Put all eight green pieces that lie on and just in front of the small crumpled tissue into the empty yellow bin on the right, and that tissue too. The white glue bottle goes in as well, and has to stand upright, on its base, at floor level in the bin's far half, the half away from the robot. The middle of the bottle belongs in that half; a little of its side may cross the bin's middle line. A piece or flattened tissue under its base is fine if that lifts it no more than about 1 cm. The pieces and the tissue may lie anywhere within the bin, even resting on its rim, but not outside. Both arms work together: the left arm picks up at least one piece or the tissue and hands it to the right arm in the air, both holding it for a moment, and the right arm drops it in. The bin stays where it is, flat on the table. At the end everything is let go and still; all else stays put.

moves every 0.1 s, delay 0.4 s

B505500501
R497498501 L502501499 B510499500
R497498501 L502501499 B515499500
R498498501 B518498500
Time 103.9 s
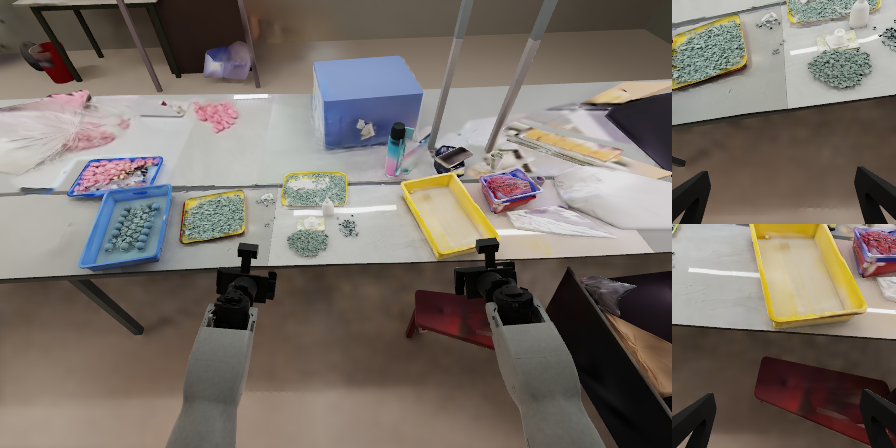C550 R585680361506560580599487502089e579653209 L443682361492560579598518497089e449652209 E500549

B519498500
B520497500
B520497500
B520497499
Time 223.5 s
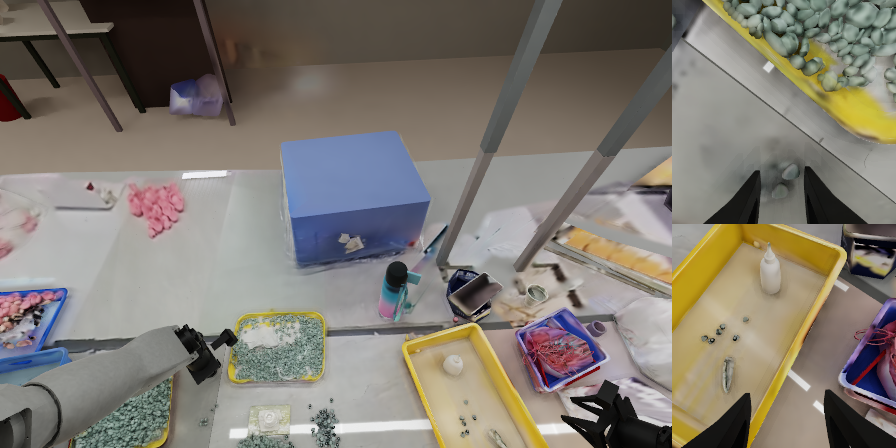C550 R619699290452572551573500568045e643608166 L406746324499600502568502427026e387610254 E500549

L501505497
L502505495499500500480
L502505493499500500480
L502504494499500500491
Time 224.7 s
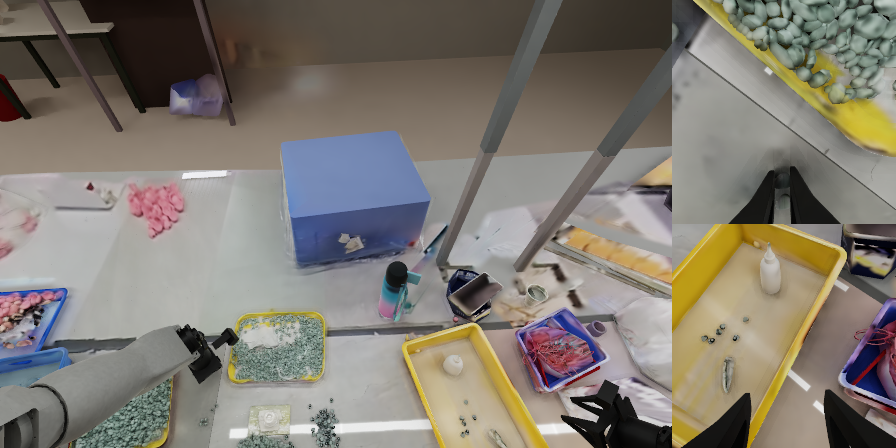C550 R619699290452572551573500568045e643608166 L407747325500600503568502427009e388612253 E500549

L501503494
L501503494
L501503495
L501503495
L501503495
L501503495
L501503495
L501503495
L498499497
L496495499
L496484498
L497474499
L507462493
L518457484503500500500
L536464475504501498500
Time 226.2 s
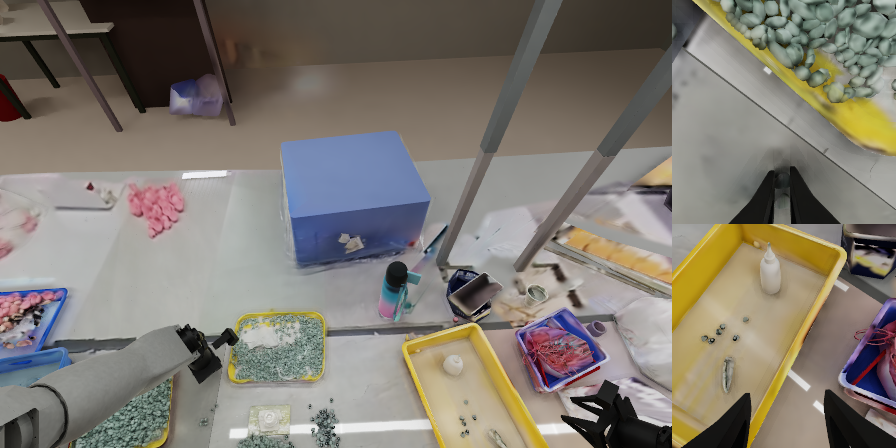C550 R619699290452572551573500568045e643608166 L407747323500600501568501426009e387611253 E500549

L545477466503501498500
L558487473502502496500
L568490489503503495500
L571489509505502495500
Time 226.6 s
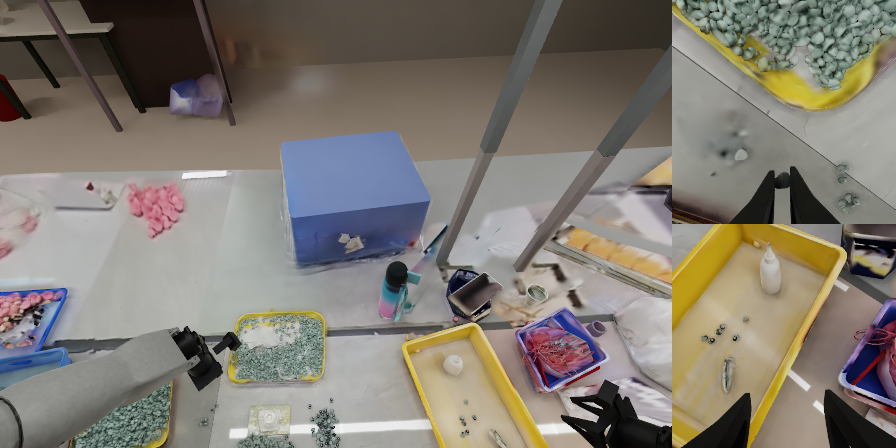C550 R616701286453572552574500567045e638610162 L412736316500600501566501425009e376607247 E500549

L573487519506502495500
L574488518505503495500
L574489515505503495500
L574490512504502495500
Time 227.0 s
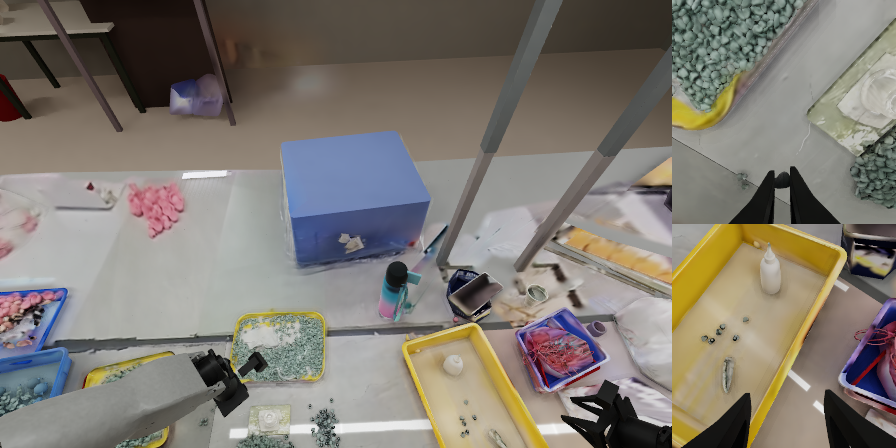C550 R619699290452572551573500568045e643608166 L436732304503600502566499424009e379606242 E500549

L574491510504502495500
L574490509505502495500
L574490506505502495500e534518519
L574491502504502495500e534516519
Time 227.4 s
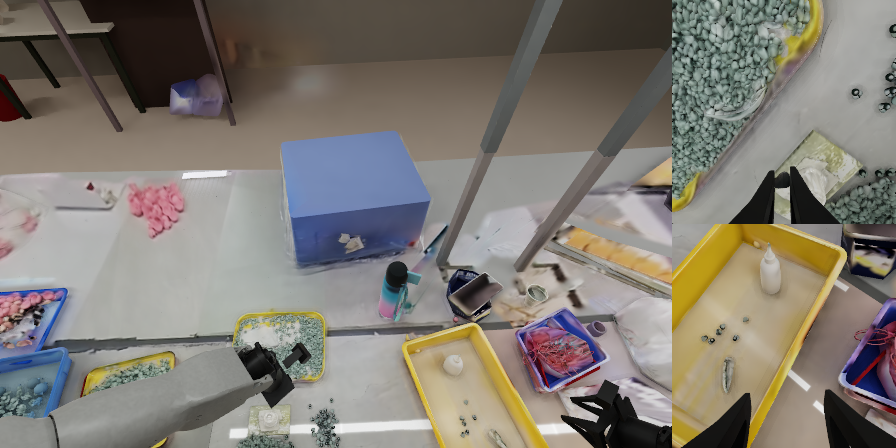C550 R619699290452572551573500568045e643608166 L464729309509599508563500422009e388616247 E500549

L573489504504503495500
L572486509507502495500
L571488501506501495500
L571492492504501495500e541516510
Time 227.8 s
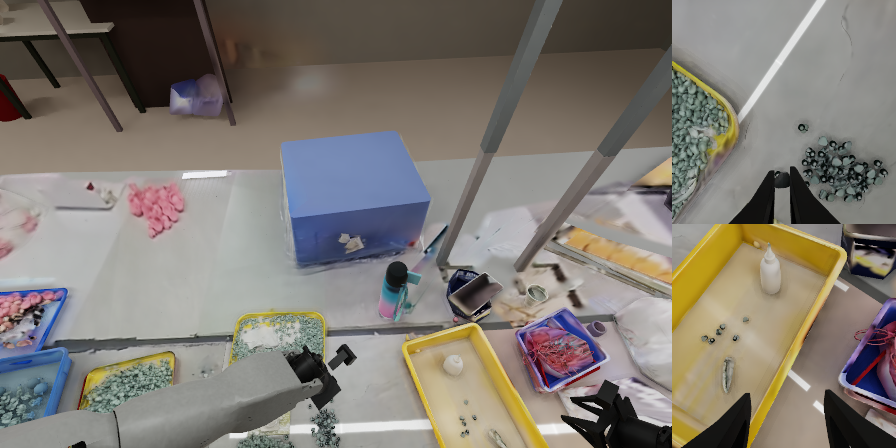C550 R619699290452572551573500568045e643608166 L492728306515598510561499421009e401625251 E500549

L571494486503502496500e543513512
L571491489504502495500
L571487497506501495500
L570492494505501495500
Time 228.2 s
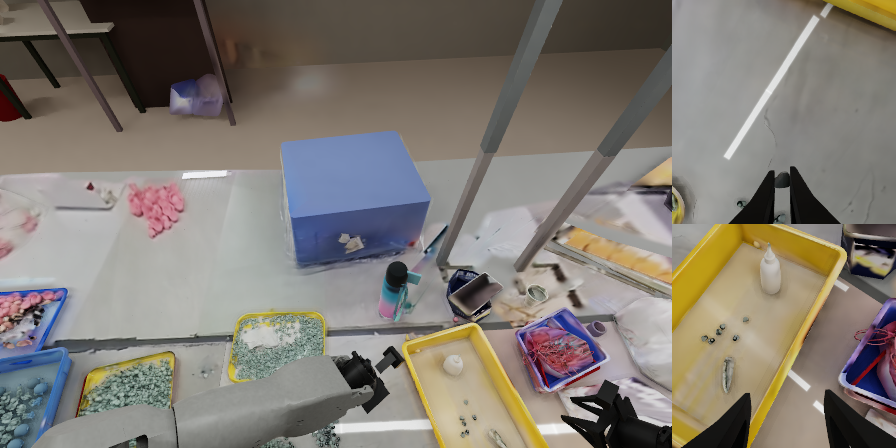C550 R619699290452572551573500568045e643608166 L520725305521596516558501419006e417633255 E500549

L500500500500500500500
L500500500500500500500
L485504511502498502500
L492501515503498502500
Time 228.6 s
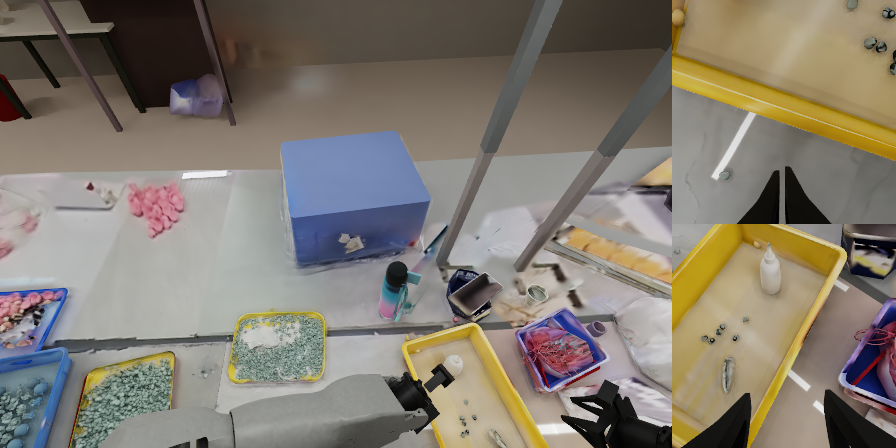C550 R619699290452572551573500568045e643608166 L544724298526595518556500417003e432639256 E500549

L501493511
L502493510
L500494511
L499495511
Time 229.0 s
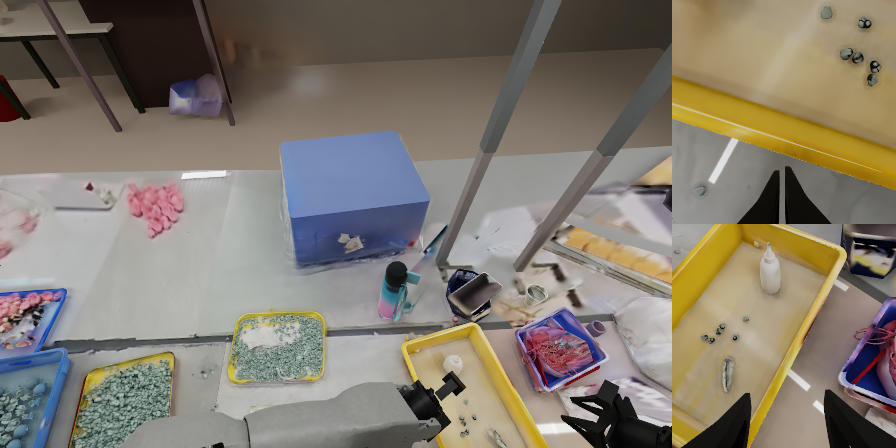C550 R616701286453572552574500567045e638610162 L548728292526595517554500416003e434642254 E500549

L499497508
L499498505
L500498504
L500498503
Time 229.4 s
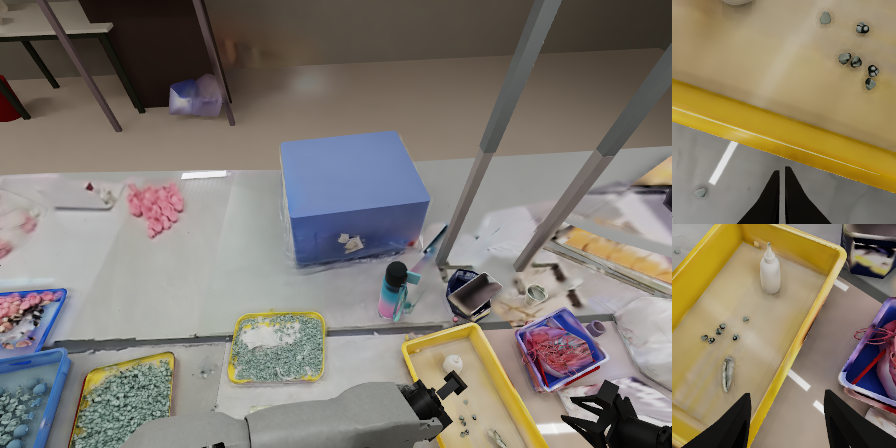C550 R616701286453572552574500567045e638610162 L548728292527595517554500416003e435642254 E500549

L500499502
hold
hold
hold
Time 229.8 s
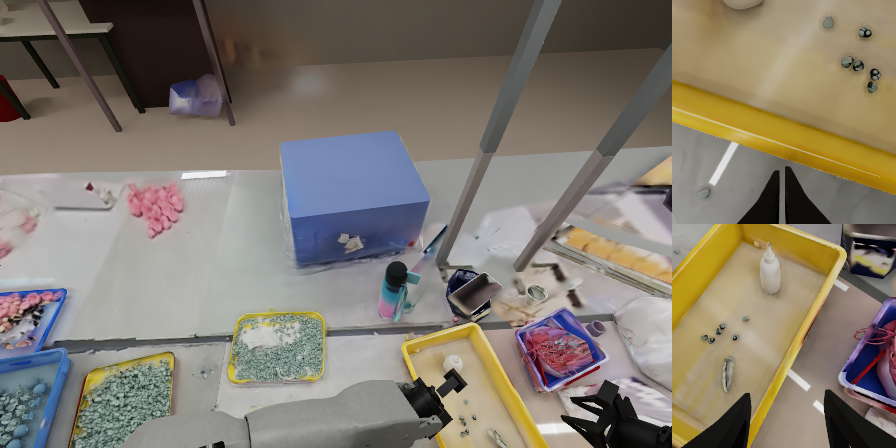C550 R616701286453572552574500567045e638610162 L548727293527595518554500416003e435642255 E500549

L490502504497496503524
L481505508495492506524
L470508513492487509513
L463514510489484512500e501497506
L463521505489485512500e500493514
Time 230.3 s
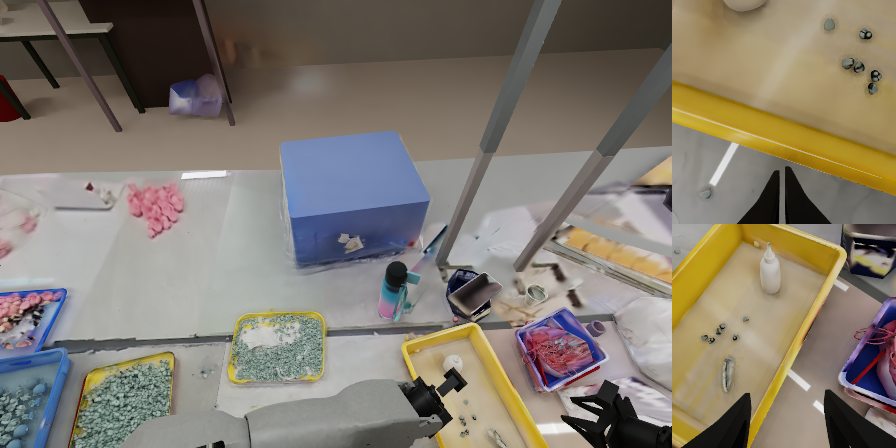C550 R616701286453572552574500567045e638610162 L548727294527595518555500416009e435642254 E500549

L464522512490487510500
L471517522495489508500
L480517514496492506500e506493515
L493514501497497503500e503491518
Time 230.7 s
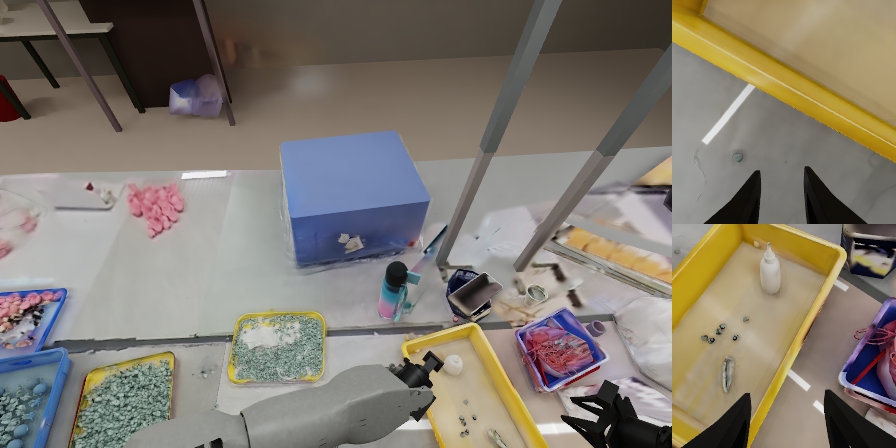C550 R616701286453572552574500567045e638610162 L536730298511599509569499428026e435643254 E500549

L500507501
L501503505
L501504504e501491516
L499507501e501489519
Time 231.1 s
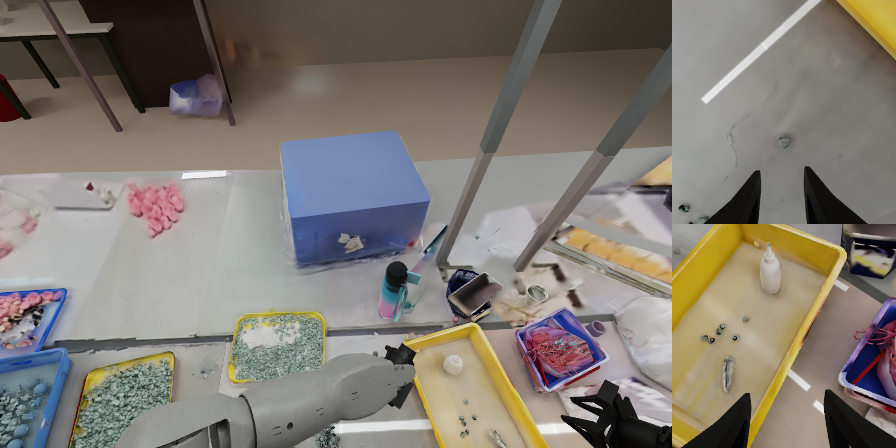C550 R616701286453572552574500567045e638610162 L524738304499600502579502438026e436640259 E500549

L500504505
L501503509
L502505503
L502507498e503495508
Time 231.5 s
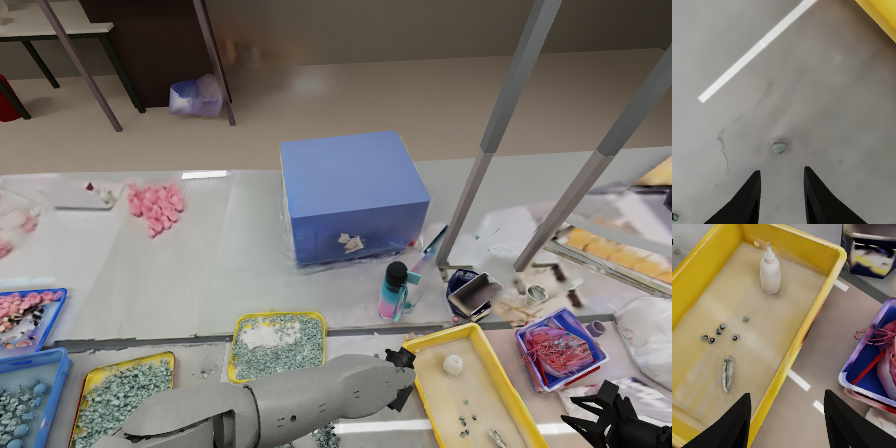C550 R616701286453572552574500567045e638610162 L525741302499600501579501438026e437638263 E500549

L501507497e503495508
L501502501
L502498506
L502499503
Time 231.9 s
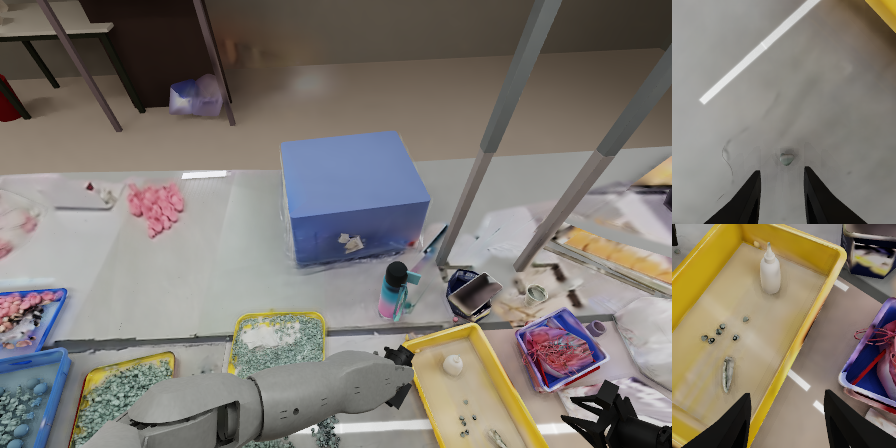C550 R616701286453572552574500567045e638610162 L525743304499600502579502438026e437637266 E500549

hold
hold
hold
L500502498
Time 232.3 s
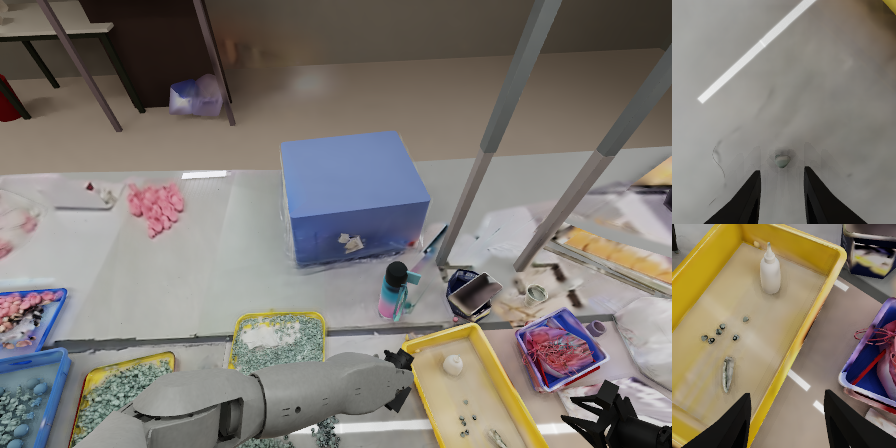C550 R616701286453572552574500567045e638610162 L524744304499600501579502438026e438636268 E500549

L500504497
L499506498
L499506497
L499506496
L499506495
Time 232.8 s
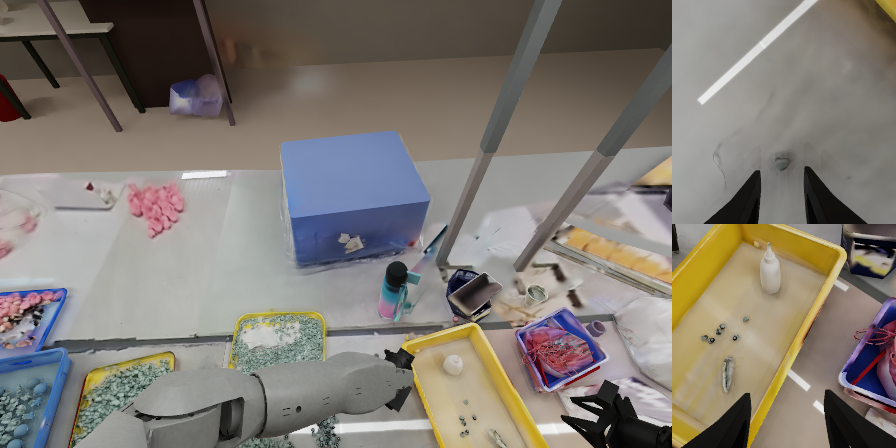C550 R616701286453572552574500567045e638610162 L525745304499600502579502438026e438636268 E500549

L498506495499500500500
L499506495
L499505496
L500505497
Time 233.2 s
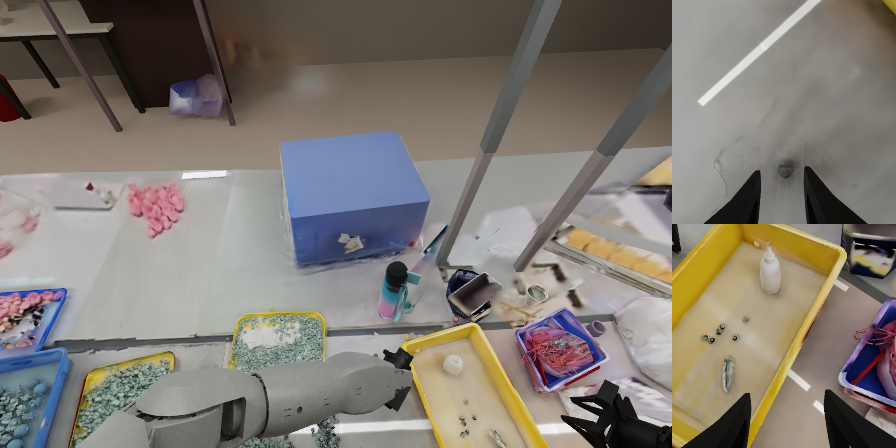C550 R616701286453572552574500567045e638610162 L524746305499600502579502439026e439636268 E500549

L501504497
L500504497
L500503497
L499504497
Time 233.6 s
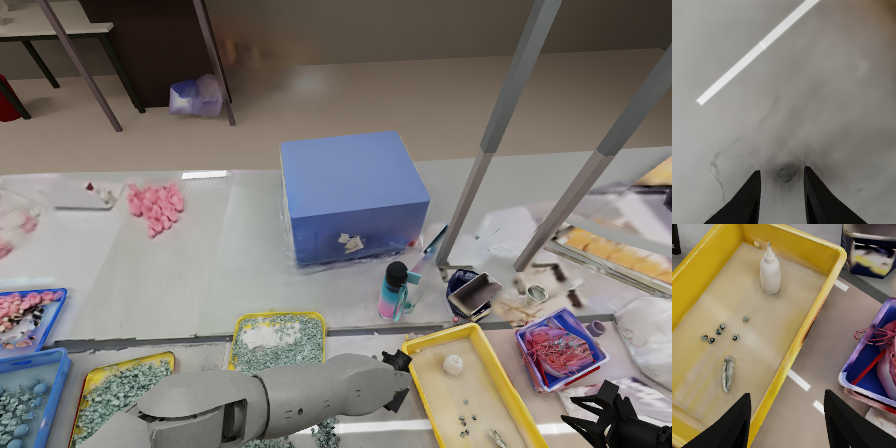C550 R616701286453572552574500567045e638610162 L524748304499600502579502439026e439636268 E500549

L500504497
L500504497
L501503496
L501503495
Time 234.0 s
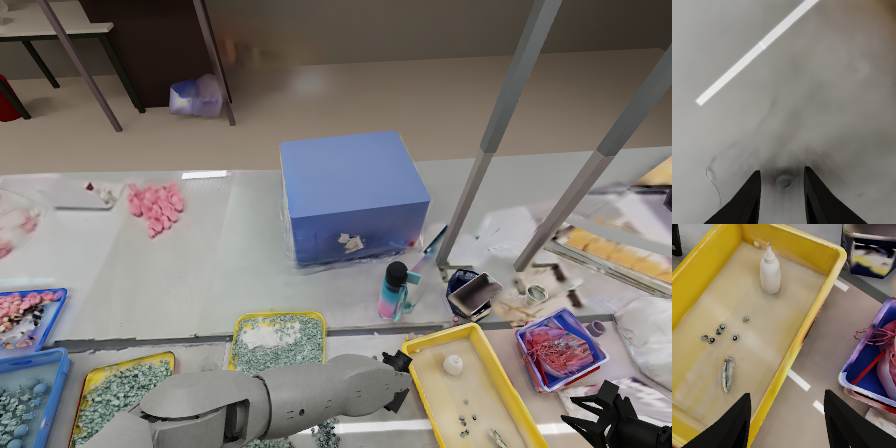C550 R616701286453572552574500567045e638610162 L524749304499600502579501439026e440636268 E500549

L501504495
L501504494
L501504494
L501504494
L501504494
L501504494
L501504494
L501504494
L501504494
L501504494
L501504494
L501504494
L501504494
L501504494
L501504494
L501503494499500499491
L501502494499500499491
L500502495499500500484
L498502496500500501489
L497502497
